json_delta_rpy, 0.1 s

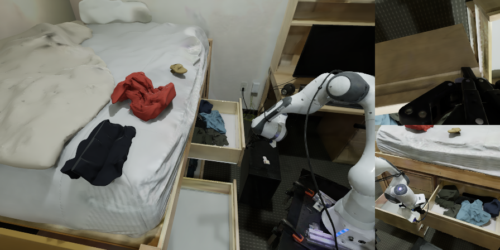R 514 -280 -457, 33 9 -94, -22 97 2, 0. Camera 340 667 484, 43 -62 -65, -82 -57 0

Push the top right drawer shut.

{"arm": {"position": {"x": 12.8, "y": 6.1, "z": 0.5}, "rotation": {"roll": 0.5, "pitch": -1.4, "yaw": -0.1}}}
